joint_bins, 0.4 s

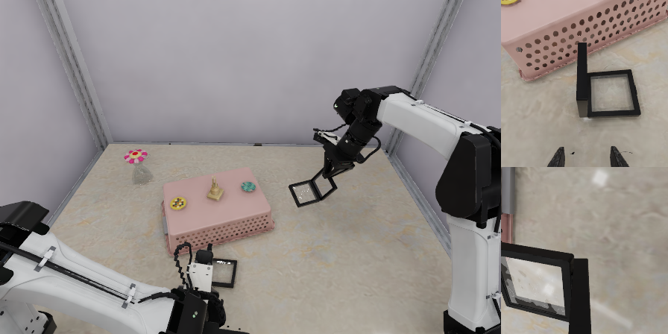R joints 20 119 115 -74 -16 -4, 405 -209 154, 7 33 -94, 42 -87 -27, 10. L joints -94 105 61 -53 -54 -89, 114 106 76, 81 1 -59, -9 -99 -13, 35. Camera -170 11 650, 77 -1 -64, 0 -100 2

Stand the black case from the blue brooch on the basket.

134 140 146 149 115 125 0 128 128 128 128 128 128 90
